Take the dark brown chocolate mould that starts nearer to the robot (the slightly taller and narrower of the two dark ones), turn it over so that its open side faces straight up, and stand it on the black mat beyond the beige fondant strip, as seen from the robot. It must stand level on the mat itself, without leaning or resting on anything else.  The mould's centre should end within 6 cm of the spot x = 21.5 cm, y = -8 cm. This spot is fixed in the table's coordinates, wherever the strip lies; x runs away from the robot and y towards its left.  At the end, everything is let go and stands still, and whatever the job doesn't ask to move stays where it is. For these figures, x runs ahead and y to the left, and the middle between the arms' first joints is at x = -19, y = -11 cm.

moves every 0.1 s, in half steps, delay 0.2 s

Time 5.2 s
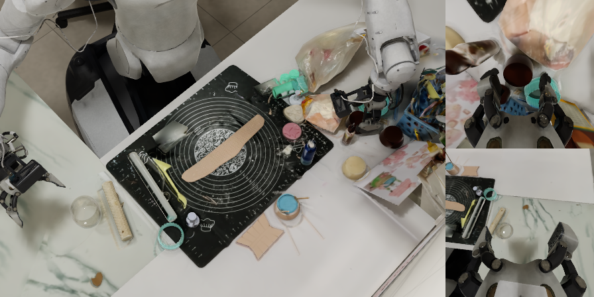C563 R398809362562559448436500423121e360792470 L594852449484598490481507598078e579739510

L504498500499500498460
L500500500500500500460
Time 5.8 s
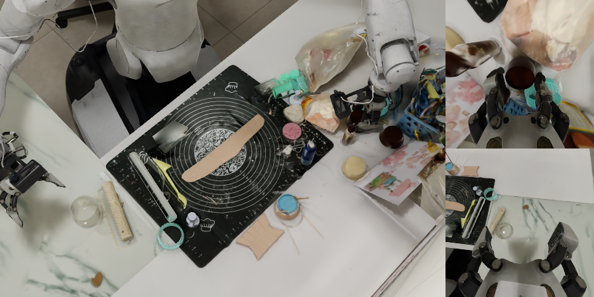C563 R398809362562559448436500423121e360792470 L595853449485598490480507598058e579738509

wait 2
R510496506504500498469 L500492500
R521494509509498495469 L501484502
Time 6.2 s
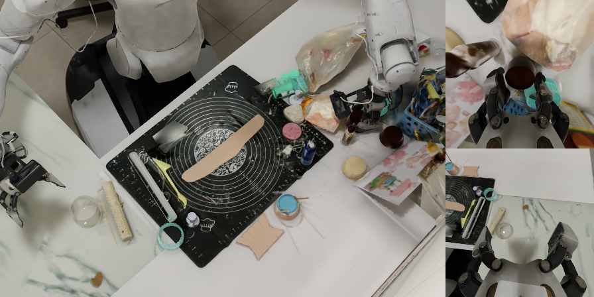C563 R398809362562559448436500423121e360792470 L594853449485598490481507598058e579738509

R542488519516496492479 L503456501
R554486526521494489500e461470487 L503434501
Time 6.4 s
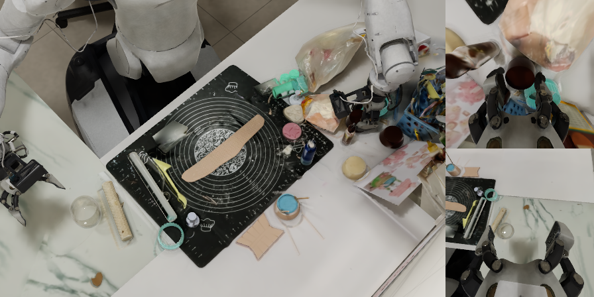C563 R400808362563559449436502423103e360792470 L594852449484598490481507598058e579738509

R545488521516494492500e462470488 L503442496
R540492524517494493500 L500442496496498505490
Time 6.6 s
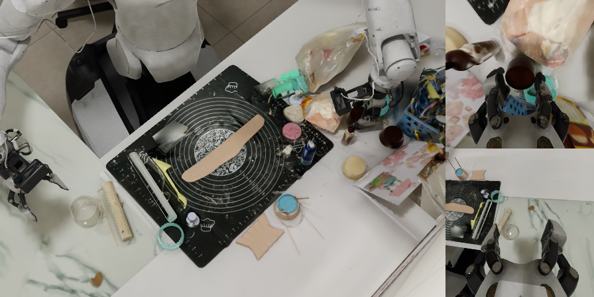C563 R404807364566559454437510423091e358790469 L594848450484598491481506598058e580736511

R548488527521494489500 L496432500495498512490
R550486526519494490500 L499430498493498513490e503460523
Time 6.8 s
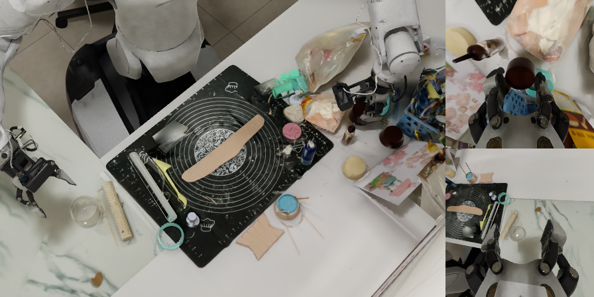C563 R408805366569560458439516423091e354787467 L594842450484598490480506598058e580733514

R556484525519494490500e472472477 L495430496490496519490e500464518
R565484529523494488500e469468471 L490428498489494526490
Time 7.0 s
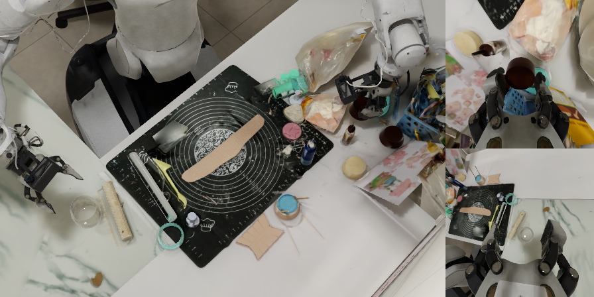C563 R413804369572560464441525423091e353786466 L593835450479597488479507598058e581730517

R547492525519494492500 L497446499491494518490
R548492527520494491500 L487452493491494521490
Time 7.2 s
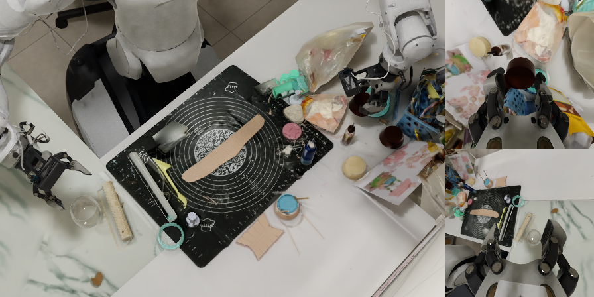C563 R419802371575558470444533425091e351784463 L592828450471595485478509597058e581726519

R558486528523494488500 L469446489488494529490
R548488522517494489500e484478474 L480458492491494521490
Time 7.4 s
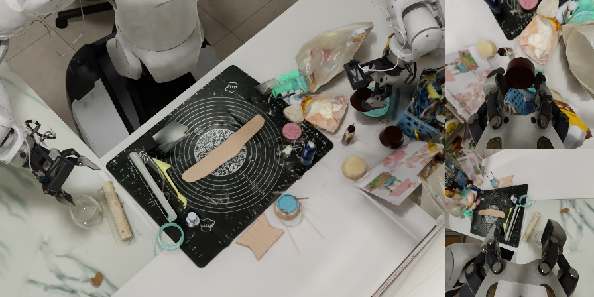C563 R424801374577558475446541426091e349782461 L591823449465592481475510596058e581725521

R551490523517494489500e483476473 L473462487491494521490e499484503
R557494531524494490500 L456456480489494526490e498484501
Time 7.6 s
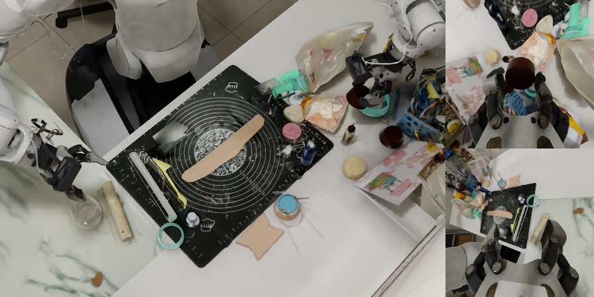C563 R430800377581556481450549429091e349781458 L588818448457587477472511595058e581725522

R547494525520494491500 L465466485492496520490
R548492522518496491500 L461470482492496523490
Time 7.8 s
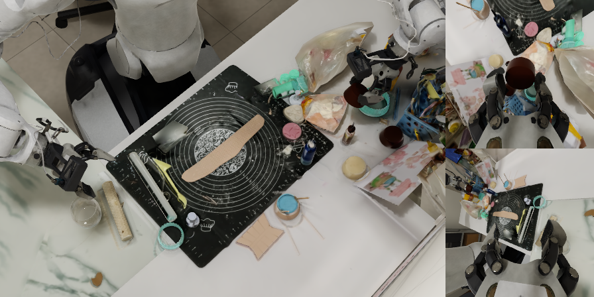C563 R435799379583554486453556432091e347779456 L584814447450582473469512594058e581723522

R559492525523496488500 L450466479490494528490
R551492523518494488500e505496475 L460474485491496521490
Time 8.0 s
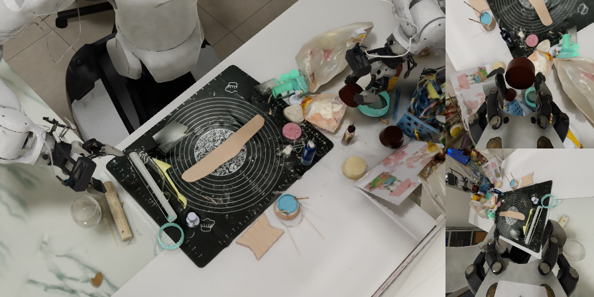C563 R440798382585552491456562435091e348779453 L580811445444577470467513593058e581723522

R550492521517494489500e507498474 L458474484491496521490
R558494528523494488500 L449468477488494529490e499496494
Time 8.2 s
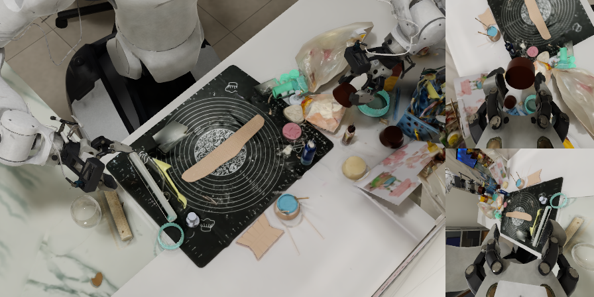C563 R445797384587548497460569440091e349780451 L576807443438571466464513592058e581723523

R549494524519496490500 L457476482490496524490e499494489
R551492523519496490500 L458482484493498522490
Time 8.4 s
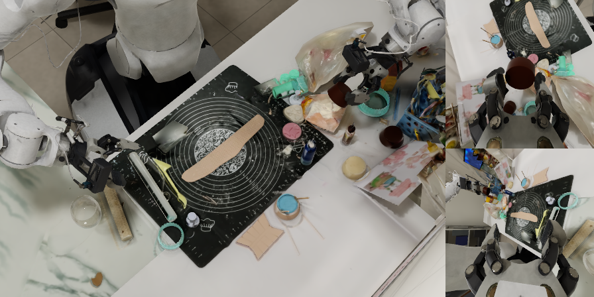C563 R450796387589545502464574444091e350780449 L571804440433564462461513591058e581723523

R561492526523496488500 L447472476490496528490
R551494523518496488500 L454480481492496523490
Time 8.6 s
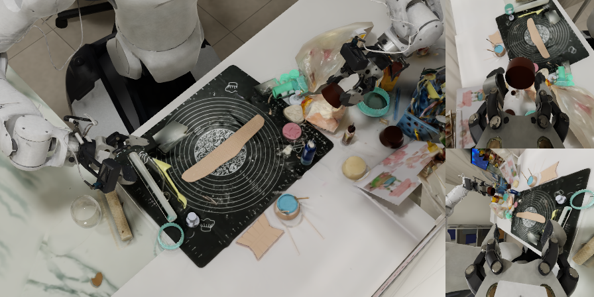C563 R455796389591542506467579449091e352781447 L567802439429557459458513590058e581723522

R551492523518494488500 L454482481492496523490
R560492527523494488500 L444478475489496526490
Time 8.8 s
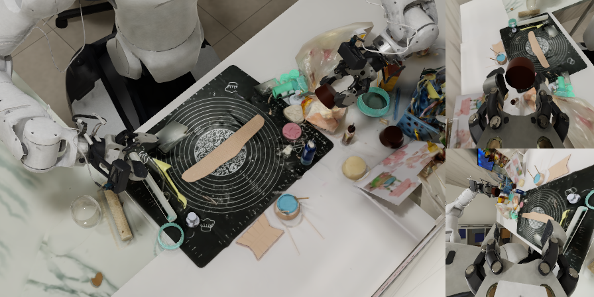C563 R461795392592537510471584455091e354783445 L562799436425548456456512589058e581724522

R551494523519496490500 L452484482492498523490
R551492523518496488500 L449486482492496523490
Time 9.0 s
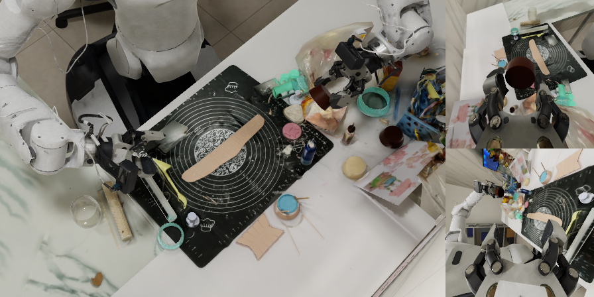C563 R466795394593533514475588460091e357786444 L558797434422540452453512587058e581725521

R560492527524496485500 L443482474490494528490
R551492523518496488500 L449488482492498523490
